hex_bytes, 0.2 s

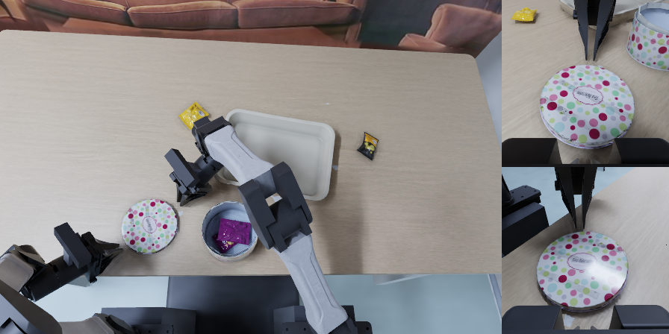R -160 824 270, -70 49 -53, -60 1 80, 12. L -309 823 144, 64 49 59, 69 -1 -73, 12. Camera 838, 2 91 41, 100 -2 0

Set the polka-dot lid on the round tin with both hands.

80080F82B8117C47F3D3B81680C84F7AE7E581BD69
